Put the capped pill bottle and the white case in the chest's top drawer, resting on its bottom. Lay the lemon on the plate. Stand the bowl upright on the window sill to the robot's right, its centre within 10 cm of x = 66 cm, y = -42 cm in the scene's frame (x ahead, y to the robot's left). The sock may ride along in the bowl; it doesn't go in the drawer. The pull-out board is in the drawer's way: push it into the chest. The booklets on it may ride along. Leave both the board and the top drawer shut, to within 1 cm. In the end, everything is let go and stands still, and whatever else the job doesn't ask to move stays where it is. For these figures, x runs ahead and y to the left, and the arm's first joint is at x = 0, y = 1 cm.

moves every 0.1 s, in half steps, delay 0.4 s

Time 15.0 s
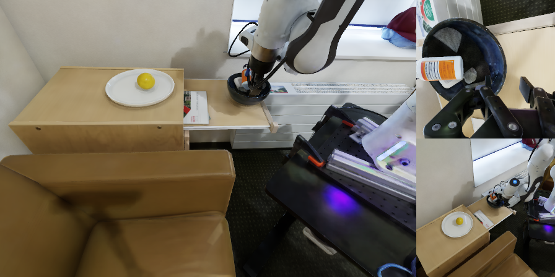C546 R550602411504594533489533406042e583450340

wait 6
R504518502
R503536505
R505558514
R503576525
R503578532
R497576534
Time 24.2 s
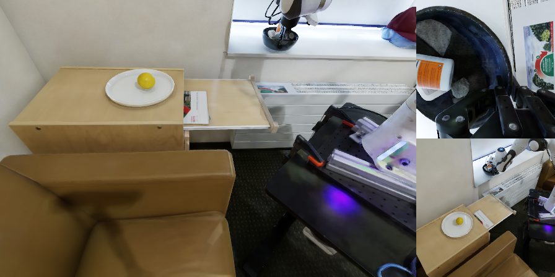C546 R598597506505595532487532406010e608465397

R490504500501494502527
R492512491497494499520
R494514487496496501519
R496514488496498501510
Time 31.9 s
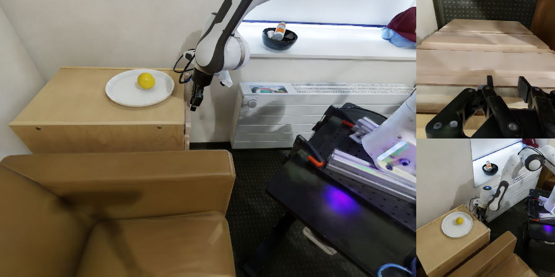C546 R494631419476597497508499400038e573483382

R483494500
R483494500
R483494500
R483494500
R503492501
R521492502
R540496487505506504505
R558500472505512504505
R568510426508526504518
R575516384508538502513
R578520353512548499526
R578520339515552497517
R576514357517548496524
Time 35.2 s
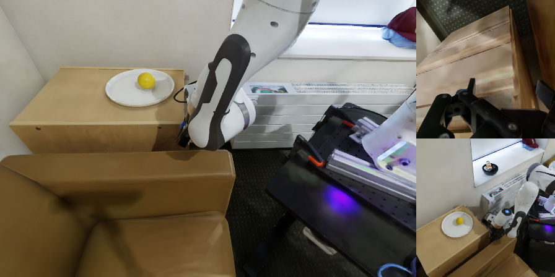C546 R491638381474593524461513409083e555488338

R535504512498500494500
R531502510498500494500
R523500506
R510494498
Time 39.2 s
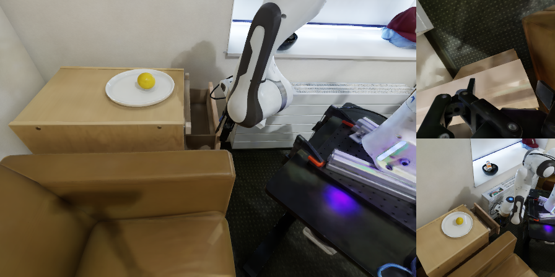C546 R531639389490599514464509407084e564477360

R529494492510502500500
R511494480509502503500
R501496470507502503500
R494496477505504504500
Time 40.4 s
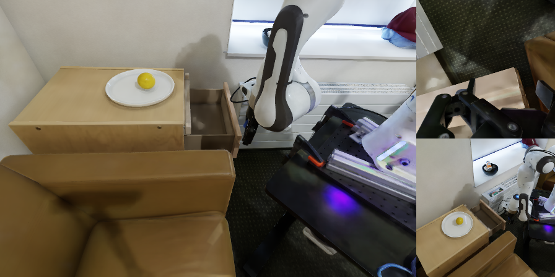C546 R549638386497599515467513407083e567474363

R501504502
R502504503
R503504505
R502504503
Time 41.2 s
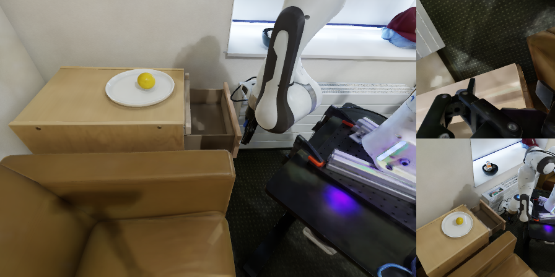C546 R548637386495598517463514408083e566474362

hold
hold
hold
R497480502
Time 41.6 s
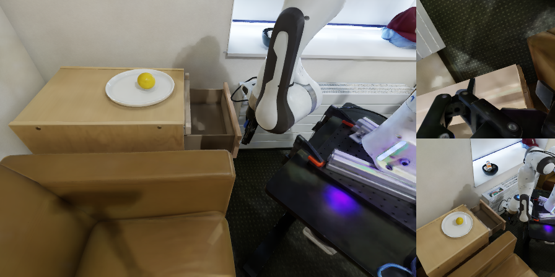C546 R549638386495598517463514408083e566474361

R497460502
R499418506500502500500
R503380508498506501500
R517362532501528504500
R528356554501546509500
R540376579503566515500
R548398593504578517500
R551418601504584519500
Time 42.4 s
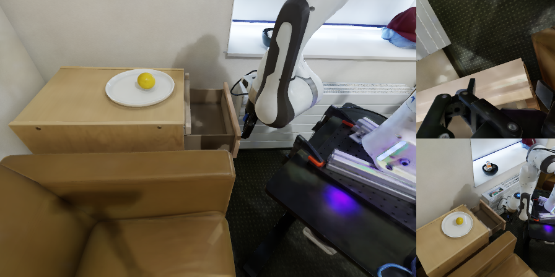C546 R548630390495598521462517409083e568469358

R549430605506586520500e527470469
R539436605508586521500
R533438606508586521500
R526440608509586523495
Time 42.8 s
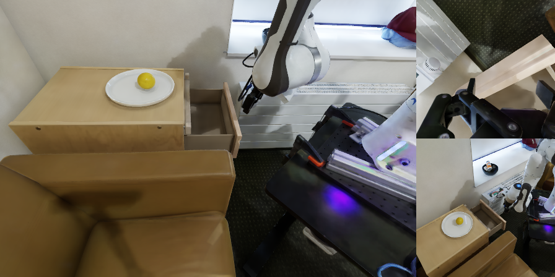C546 R552613405496596528435519427083e577457350

R525444614509586523495
R527450620512588521494
R531454625513588518500
R531454629514588517500
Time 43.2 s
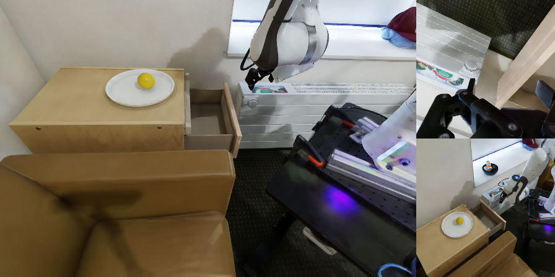C546 R560602423500593536408515463083e578454345

R530454630514588517500
R532456634514586517500
R533456635513586515500
R536458636513586515500
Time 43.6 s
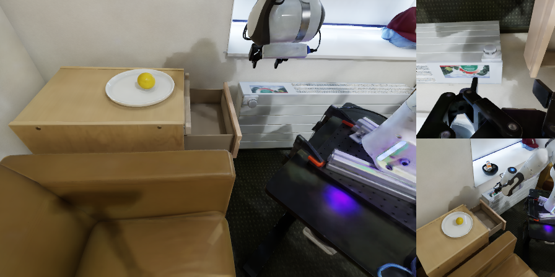C546 R565592441506591540400504507076e575457338

R538462639512588514500
R542468644512588514500
R544472647510588515500
R546478653510588515495e475592625
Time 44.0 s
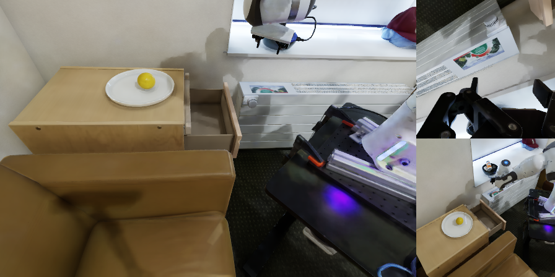C546 R570583460515589543413491549076e566467336

R546482658509588516495
R548492667509588516500
R548500671507586517500
R548512667506580515500
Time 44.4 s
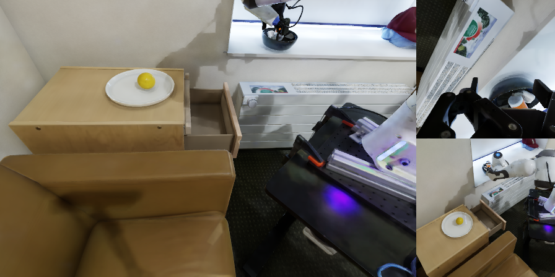C546 R575575481525587542444478580076e560479345

R545522659505572514500
R536528636504560512500
R527528615500550510500
R517526583498538508500
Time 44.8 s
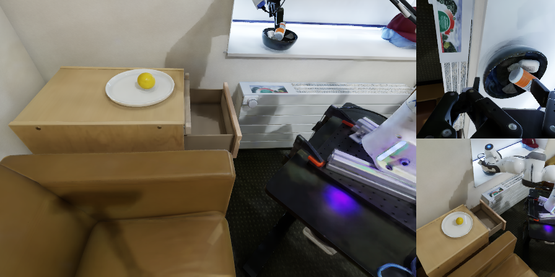C546 R583570504534587536485468593071e560490364

R508522560496528505500
R501520533495518503500
R497516514492510503500
R498514504492506503500
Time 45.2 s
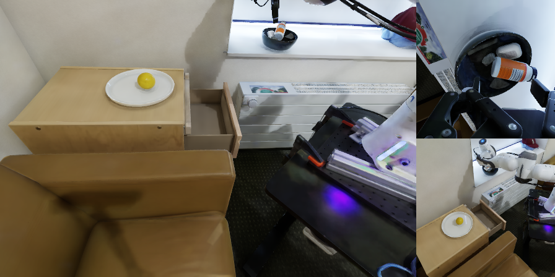C546 R589571524538588530515462591071e568500385

R501512497492504503500
R504512495492504503500
R508512494492504503500
R508510497494502502500
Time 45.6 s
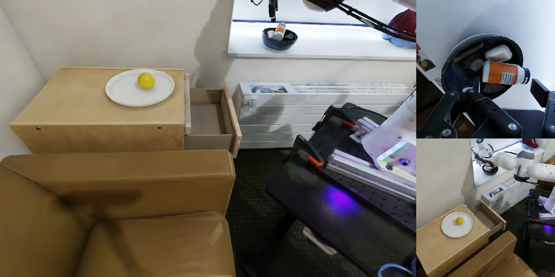C546 R589572531539588528523461589071e574504393

R504508499
R500506500
R496506498
R494504499
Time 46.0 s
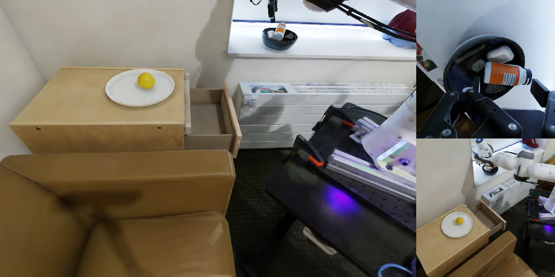C546 R589572530539588526524463590071e575504394

R496502498e503490501
hold
hold
R498494501
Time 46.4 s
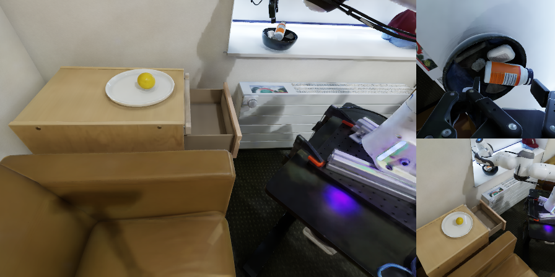C546 R590573530539589525525464590071e576505395

R497492502
R498494501
hold
hold
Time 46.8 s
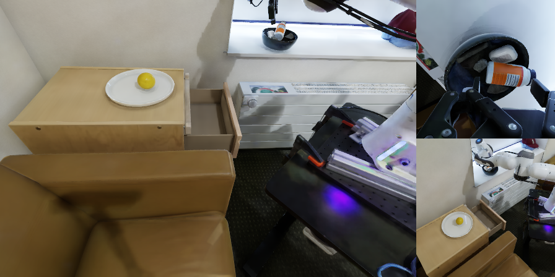C546 R590574530540588524524465590071e576505395

R503504498
R505504497
R503502498
hold
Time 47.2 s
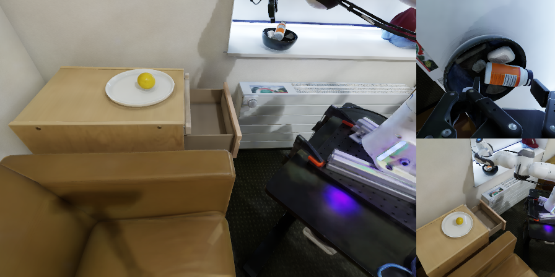C546 R589573530539589525525464590071e576503395

hold
hold
hold
R503500498498490497500
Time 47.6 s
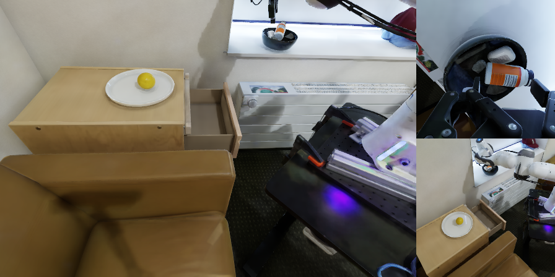C546 R590573530538589524525464590071e576503395

R507500500495480496500
R514500500492460491500
R517500500488446489500
R522502497484430487500
R523502494481422486500
R523500491480416485500
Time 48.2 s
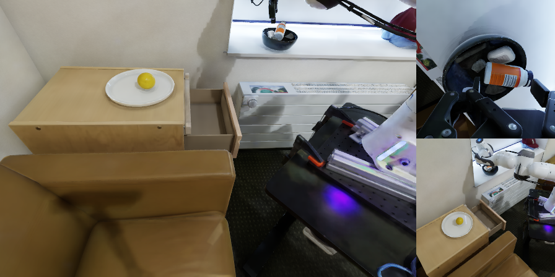C546 R590574531539588526520464591071e576503394

R523500491480412485500
R523498491478412486500
R523496491478412486500e524424496
R524494493478412486500e534422503
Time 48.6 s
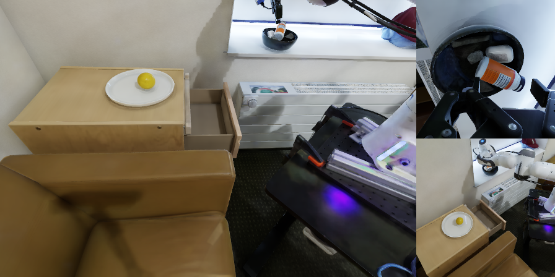C546 R593574532536587533486470594071e574501392

R525492495479412488500
R527488496480416489500
R528486498482422488500
R526486499486436490500
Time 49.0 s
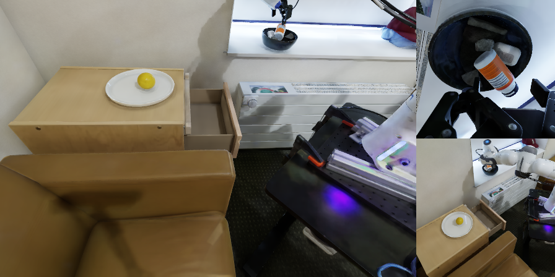C546 R596576531530587538445483582071e574494391

R523488501490448492500
R521490502491460494500
R524492503494466495500
R522492504496478498500
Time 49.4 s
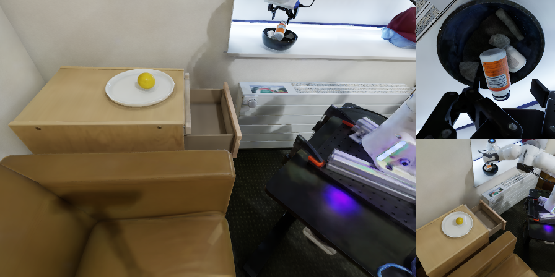C546 R599576530520589540416495554071e579486392

R523492506499486498500
R523490506499492498500
R522492507
R523492506
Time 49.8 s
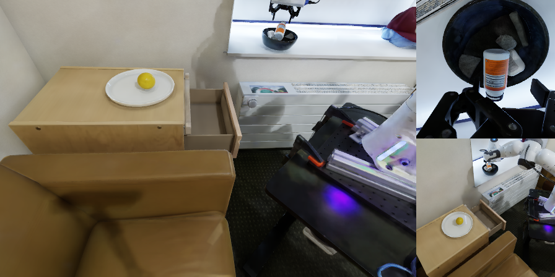C546 R599576530515591540407500536071e583482393

R523492506
R522492507
R515494504
R507498503
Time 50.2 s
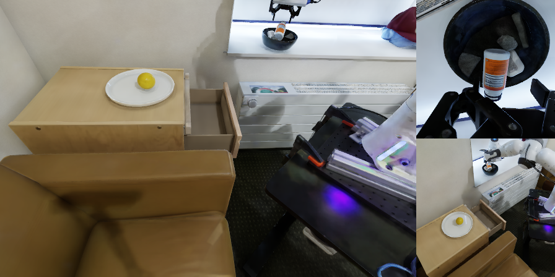C546 R599576530514591540405501533071e583481393

hold
R494502499
R494502499
hold
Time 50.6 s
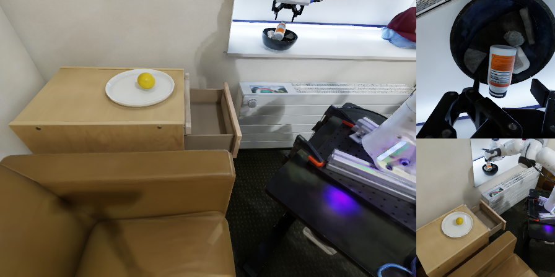C546 R603575531514591540405501532071e585481394

hold
hold
hold
R505514511498504501500
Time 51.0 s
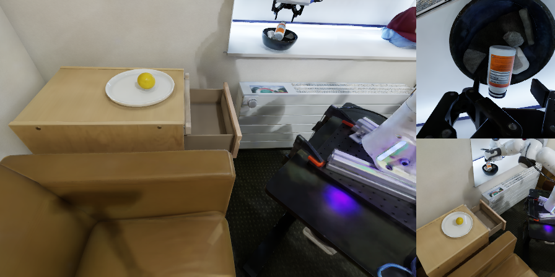C546 R602575530514591539405501531071e585481394

R509530520498508501500
R513556530497508502500
R515578543497510502500
R515582546498508501500
R512578545500508500500
R506566540500506500500
R501554536
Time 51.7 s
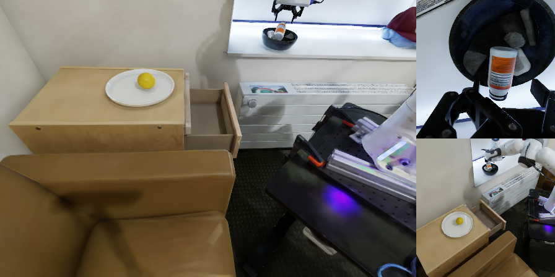C546 R603577531513591539405500532071e586482395

R496538529
R497526524502506503500
R496520519501506504493
R496516515501506504493
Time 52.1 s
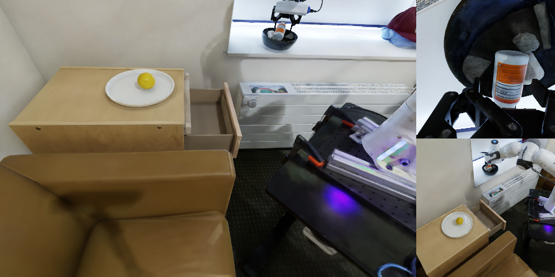C546 R606587535515592537406502533071e587489400

R496518515501506504490
R496518512499506503500
R498518511499504503460
R500516507498502501460
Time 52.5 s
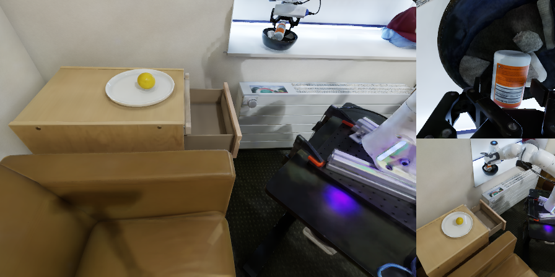C546 R606588536515591538406502533067e588492402

R501510504498502501460
R500504500498500501460
R499486496499500498460
R499472491499500498460
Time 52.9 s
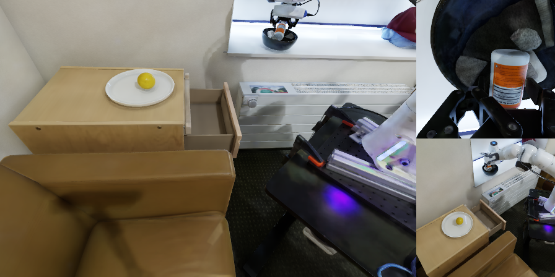C546 R605590538514591538406500535055e588493402

R497444485499500498460
R495416479
R495404475
R494402467
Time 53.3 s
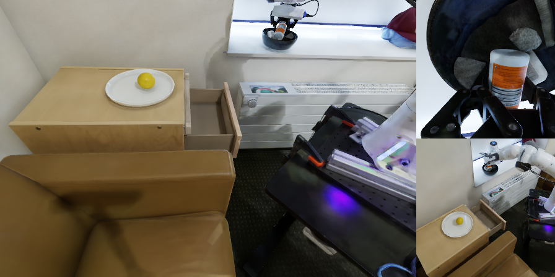C546 R605591538514592538407500536049e589495403

R498420462
R504440461
R507462461
R509476464
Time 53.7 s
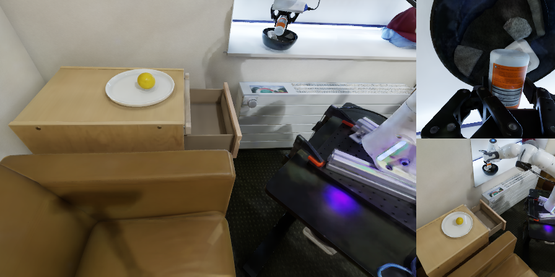C546 R604583539514591538406500535049e588492402

R510484469
R511484470
R509484472
R508484473
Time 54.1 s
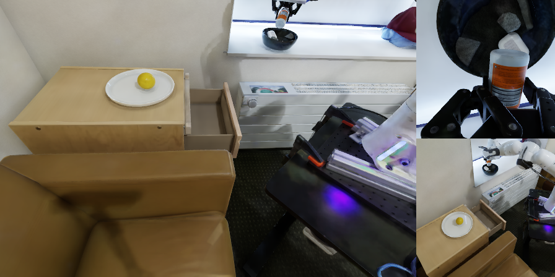C546 R603575538513591538406499535049e588487399

R508492477
R510500483
R511506492
R509508499
